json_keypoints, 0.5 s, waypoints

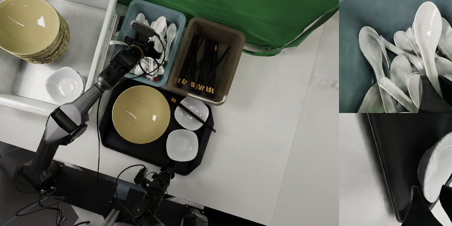R 168 -152 61, 66 -18 -73, 70 -19 69, 32. L 601 64 87, 62 -10 -77, -18 -98 -2, 13. Camera 301 -111 966, 7 2 -100, 30 -95 0
{"right": {"points": [88.1, -130.1, 148.4, 149.6, -146.9, 43.5, 185.8, -156.7, 78.9]}, "left": {"points": [526.0, 75.8, 179.6, 598.0, 47.8, 86.4, 603.9, 80.2, 87.0]}}

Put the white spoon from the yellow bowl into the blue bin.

{"right": {"points": [88.2, -130.4, 148.7, 150.0, -148.4, 44.1, 186.6, -158.1, 80.6]}, "left": {"points": [526.2, 74.8, 182.3, 599.5, 47.1, 90.3, 604.6, 75.6, 90.3]}}
